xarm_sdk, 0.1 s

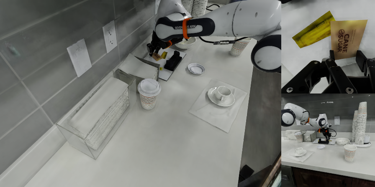R 864 -1 20, 25 -2 -97, 5 100 0, 41. Camera 271 601 576, 51 -43 -74, -64 -77 1
arm.set_servo_cartesian([864.3, -0.6, 19.7, -179.8, 14.8, 177.0])
arm.set_gripper_position(399)

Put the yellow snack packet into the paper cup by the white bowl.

arm.set_servo_cartesian([866.5, 3.6, 19.3, -179.6, 14.3, 179.1])
arm.set_gripper_position(598)
